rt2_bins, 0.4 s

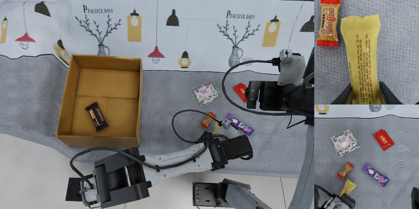R 275 -276 306, 49 0 -87, 0 -100 0, 98. L 180 -188 57, 35 -21 -91, -59 -81 -5, 26. Camera 52 8 806, 34 1 -94, 4 -100 0

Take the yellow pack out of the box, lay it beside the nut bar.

0 128 128 128 128 128 128 0 125 120 112 123 126 136 200
